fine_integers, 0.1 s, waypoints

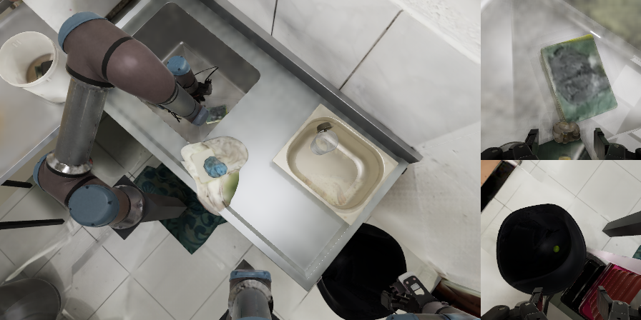R 379 -531 1017, 0 0 -100, -60 80 0, 63. L 497 426 655, -1 -19 -98, -84 -53 11, 64. Camera 264 -24 1893, 13 12 -98, 66 -75 0
37872,-53059,101700,9954,-29779,-23,6321,49701,42623,65512,25991,-14236,1302,6405

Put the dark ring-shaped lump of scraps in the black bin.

37871,-53052,101692,9956,-29786,-11,6306,49704,42177,63866,25940,-14261,1300,6381
